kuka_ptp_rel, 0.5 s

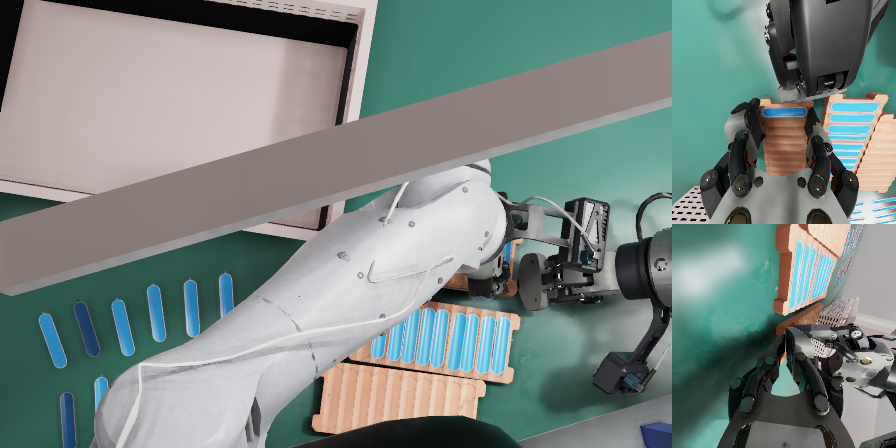R joints -73 -26 37 -82 -153 20 -43, 275 -239 21, 13 80 -58, 9 58 81, 0. L joints 28 -117 5 -28 54 -44 -34, 310 -224 25, -12 -34 -93, -93 36 -1, 56. Camera 205 -17 1186, 15 -4 -99, -23 -97 0

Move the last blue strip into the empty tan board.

L: PTP_REL {A1 -0.77, A2 2.84, A3 -1.87, A4 -5.86, A5 -2.15, A6 0.55, A7 -4.50}
L: GRIP(50.0)
